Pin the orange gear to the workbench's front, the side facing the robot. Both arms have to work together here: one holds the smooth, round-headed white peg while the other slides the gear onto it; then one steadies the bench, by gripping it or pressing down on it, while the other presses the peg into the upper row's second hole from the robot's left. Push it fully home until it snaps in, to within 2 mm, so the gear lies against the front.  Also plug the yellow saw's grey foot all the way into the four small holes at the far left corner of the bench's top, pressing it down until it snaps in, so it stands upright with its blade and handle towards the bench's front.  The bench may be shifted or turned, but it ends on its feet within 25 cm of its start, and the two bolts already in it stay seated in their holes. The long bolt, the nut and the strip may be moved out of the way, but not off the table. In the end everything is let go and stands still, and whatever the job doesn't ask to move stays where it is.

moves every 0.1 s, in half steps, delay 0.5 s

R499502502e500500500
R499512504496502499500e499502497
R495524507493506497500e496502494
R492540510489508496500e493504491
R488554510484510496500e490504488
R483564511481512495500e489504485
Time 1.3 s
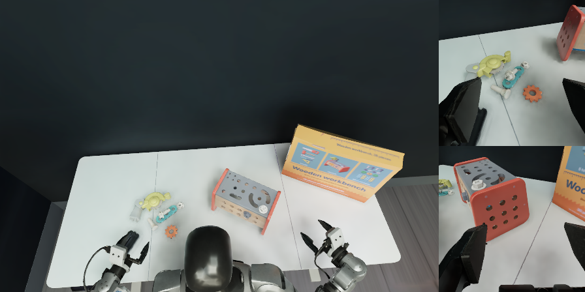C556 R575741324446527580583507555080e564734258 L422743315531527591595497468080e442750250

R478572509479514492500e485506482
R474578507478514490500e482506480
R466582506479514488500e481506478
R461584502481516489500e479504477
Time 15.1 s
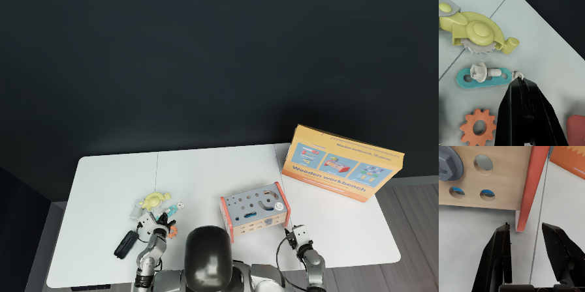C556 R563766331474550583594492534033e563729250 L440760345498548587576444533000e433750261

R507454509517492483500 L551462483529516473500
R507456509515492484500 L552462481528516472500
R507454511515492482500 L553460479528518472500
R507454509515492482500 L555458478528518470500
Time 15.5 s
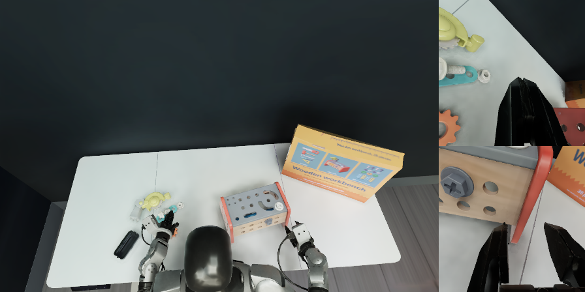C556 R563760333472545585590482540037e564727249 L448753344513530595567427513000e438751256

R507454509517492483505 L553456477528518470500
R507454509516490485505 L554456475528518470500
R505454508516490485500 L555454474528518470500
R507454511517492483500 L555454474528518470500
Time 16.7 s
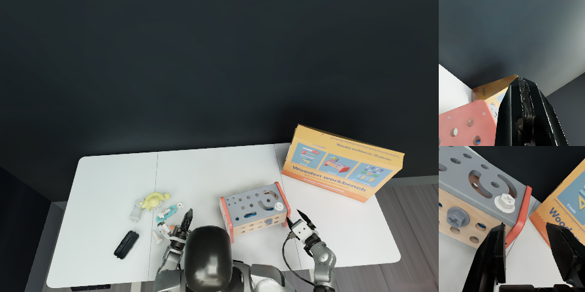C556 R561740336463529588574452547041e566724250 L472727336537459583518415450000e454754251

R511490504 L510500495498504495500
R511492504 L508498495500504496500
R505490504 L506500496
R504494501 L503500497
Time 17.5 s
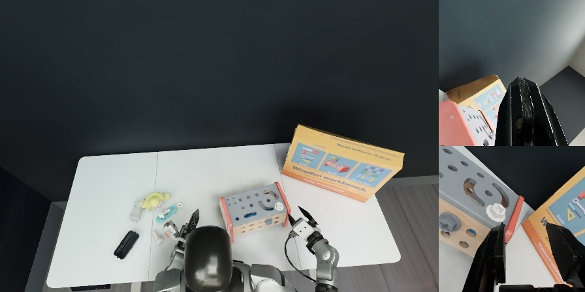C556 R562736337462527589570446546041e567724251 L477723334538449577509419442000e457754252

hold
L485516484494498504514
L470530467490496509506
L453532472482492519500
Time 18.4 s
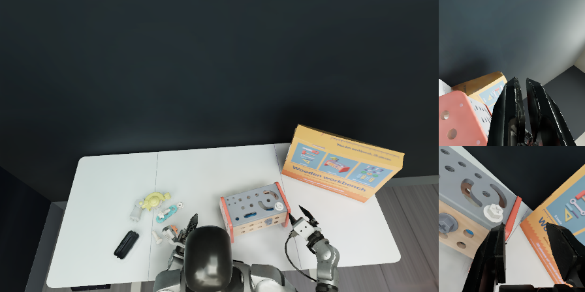C556 R562735338463527589571446546041e567724251 L474727330539455580512416447005e455751247

L442524500473486533507
L442524500473486533505
L442526500473484533508
L445528499473484533506
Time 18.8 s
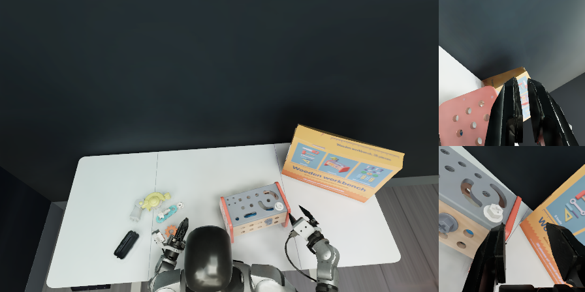C556 R562735338463527589571446546041e567724251 L465732329540475588531413461010e447746242

L445530499473484533507
L447532499473484533505
L448534497473484533500
L448536496472484534500e470466501
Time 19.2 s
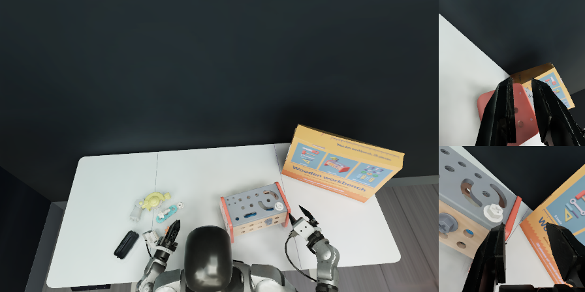C556 R562735338463527589571446546041e567724251 L457737329536498593550416479019e440740239

L451538494472484534500e469468503
L450538496472484534500
L450538496474484535500
L451542494473484537500
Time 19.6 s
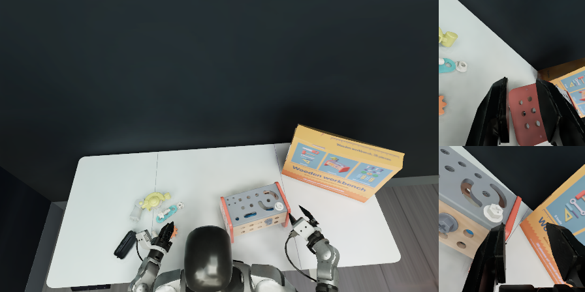C556 R562735338463527589571446546041e567724251 L449742328526520594566425497027e434735239

L453546495473484539500
L456546496473484539500
L457546495473484537500
L455548494473484537500
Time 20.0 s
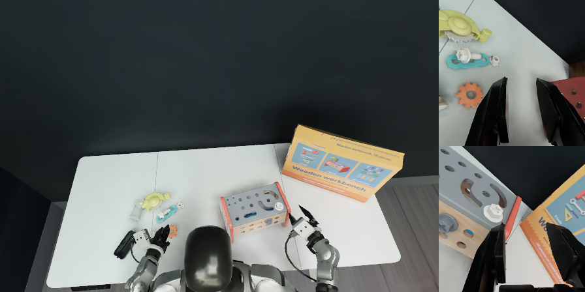C556 R562735338463527589571446546041e567724251 L442750327513542590579441516027e429731240

L465532497481488527500
L467528498484490526500
L467526496484490526500
L466526500484490526500
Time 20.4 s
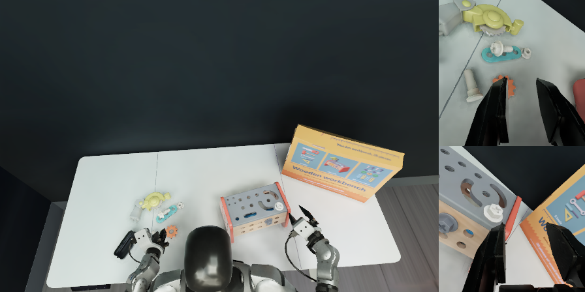C556 R562735338463527589571446546041e567724251 L438758326498556583587460530027e426731243

L472514500490492520500
L472512500492492516500
L472510500494492517500
L473510505494494517500
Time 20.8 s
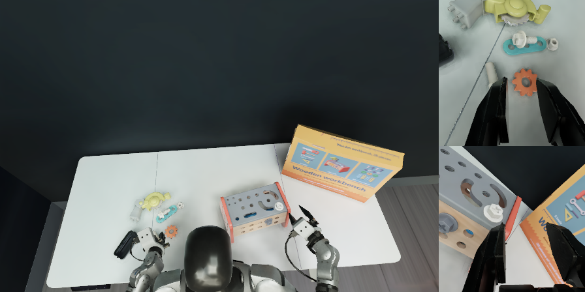C556 R562735338463527589571446546041e567724251 L434764324485565574589476539027e424733247

L475506504494494515500
L475504504495494513500
L477504504497494514500
L476504506497494514500
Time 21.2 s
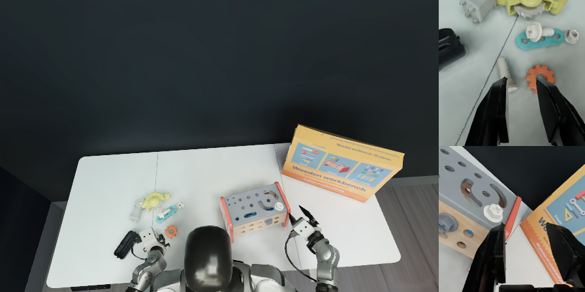C556 R562735338463527589571446546041e567724251 L432769323477570568589488543027e424734250

L476502506497494514500
L477498504498496510500
L479496505501496509500
L480492507504498508500
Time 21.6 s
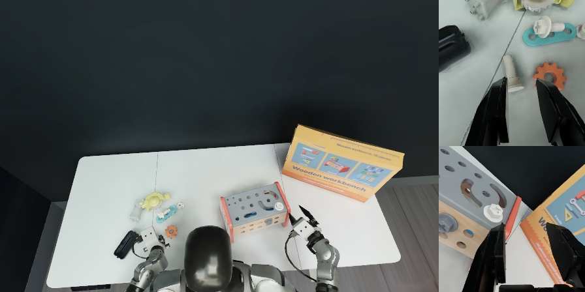C556 R562735338463527589571446546041e567724251 L431771323473571565589493545027e423736252

L481492506502496507500
L483492506502496507500
L483492506502496507500
L487494506
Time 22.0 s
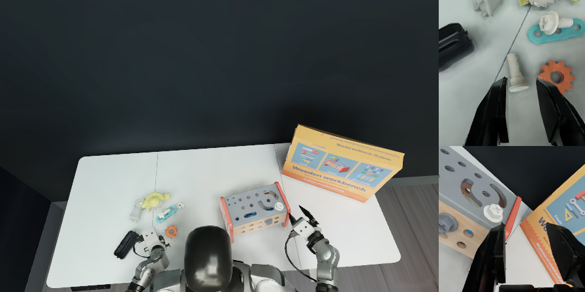C556 R562735338463527589571446546041e567724251 L430772323470572562589497546027e423737253

L492496505
L494496504
L497496503
hold
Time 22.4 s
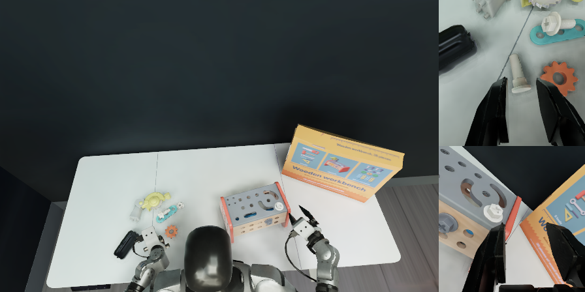C556 R562735338463527589571446546041e567724251 L429772323468572562589499546027e423736253

hold
hold
hold
L497516507490492492500
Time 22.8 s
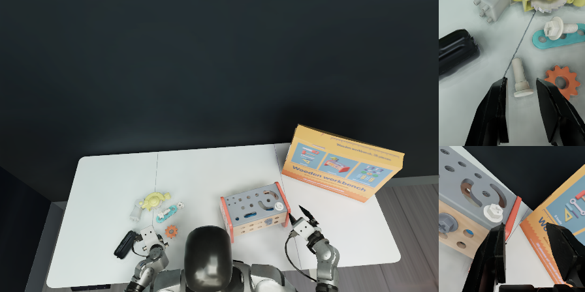C556 R562735338463527589571446546041e567724251 L428772324467571562588500547027e423737254

L494534517478484485500
L496552516466478477500
L495560509462476475500
L494560504469482480500
L492556504478488485500
L493548506486494491500
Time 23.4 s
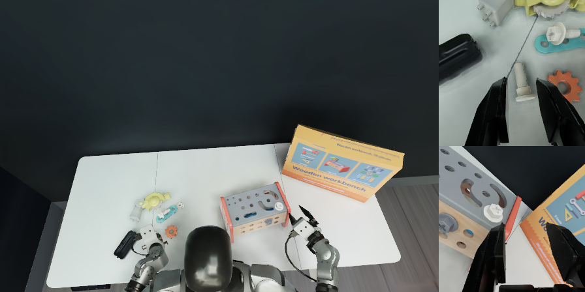C556 R562735338463527589571446546041e567724251 L427772326465571561587500550027e423737256

L494542511494498493500
L495526507
L497512503
hold
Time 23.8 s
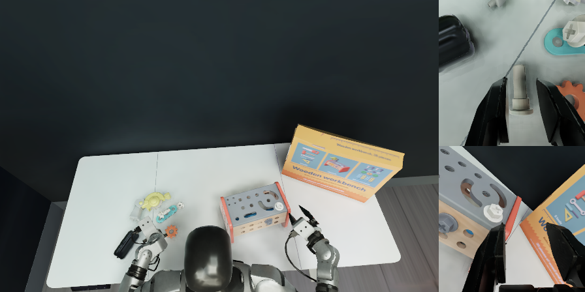C556 R562735338463527589571446546041e567724251 L425780329467584544580500560027e422741267

hold
hold
L501500503500500500472
L501500503500500500472
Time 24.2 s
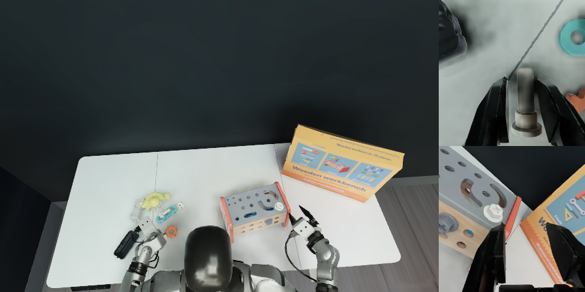C556 R562735338463527589571446546041e567724251 L424786330469587539579500561027e423742269

L502500501500500500486
L502500501500500500488
L502500501500500500488
L502500501500500500488
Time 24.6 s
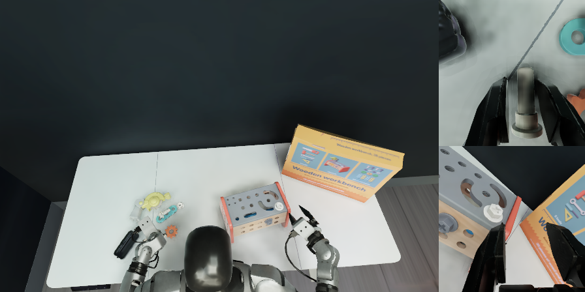C556 R562735338463527589571446546041e567724251 L424786330469587539579500561021e423742269

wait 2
L504472495512500509490
L508446490525500518490
L510434491533500519490
L511434498535500515490
L519444505536504501490
L527452508537508488490
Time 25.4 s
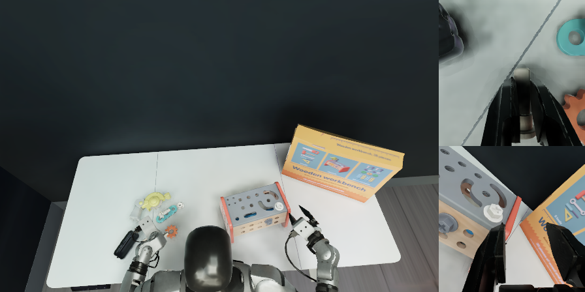C556 R562735338463527589571446546041e567724251 L425785330469586540579500561012e423743268

L532460512538512478490
L533464515538514474490
L536470513536514473490
L534470513534514472490
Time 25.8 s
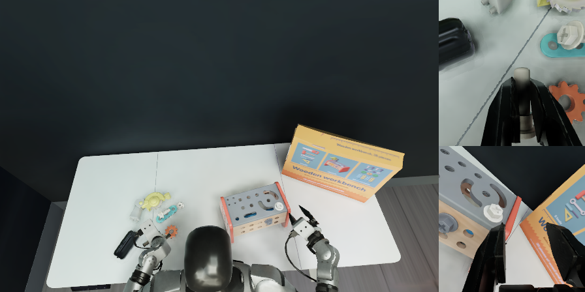C556 R562735338463527589571446546041e567724251 L427776329463575554580496560012e424742262

L534470513534512472490
L534470511534514472490
L537468510534514472490
L536468507532514471490
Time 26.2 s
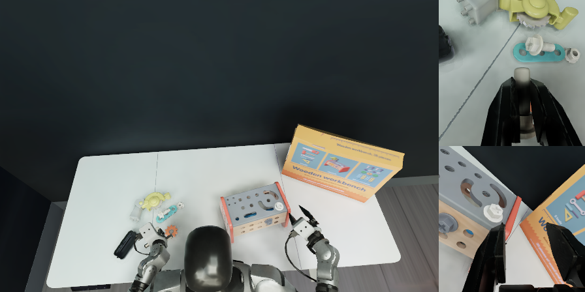C556 R562735338463527589571446546041e567724251 L433770331477566572582473551012e427741254

L537466505532514471490
L537466503530512471490
L540464500529514473490
L543464499530514471490
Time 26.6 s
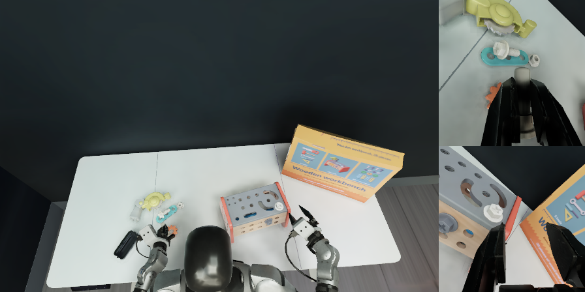C556 R562735338463527589571446546041e567724251 L439765333494552585578449536012e430741249

L544462495530514471490
L544460495530514471490
L547456494530514471490
L547454494528516470490
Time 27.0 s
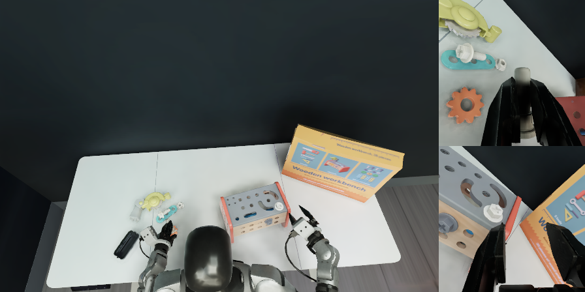C556 R562735338463527589571446546041e567724251 L446758335509533594570431517012e434742246

L550448493530516471490
L551444494531516469490
L552442492532516467490
L554440493532516467490
